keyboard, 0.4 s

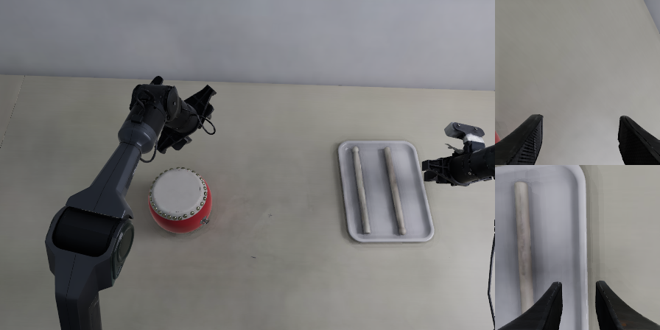R 440 882 446, -29 93 24, 96 29 1, 25. L -102 794 522, 20 90 38, 66 -41 63, 57. Camera 944, 1 88 47, 100 -1 0

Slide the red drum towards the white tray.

L> a78 f37 s49 k13 q8 l2
